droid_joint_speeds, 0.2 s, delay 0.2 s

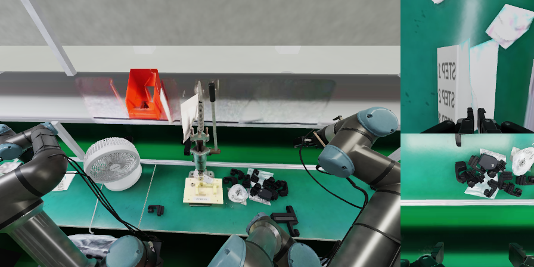R joints 44 -127 111 -95 -69 -42, 375 -387 425, 49 1 -87, 0 100 1, 88. L joints 140 -48 60 -102 -90 132, 394 999 143, 0 0 -100, 99 14 0, 9. Camera -102 28 963, 70 5 -71, 5 -100 -2

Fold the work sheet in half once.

[0.00, 0.00, 0.00, 0.00, 0.00, 0.00, 0.00, -0.02, 0.06, -0.06, 0.00, 0.00, -0.02, 1.00]
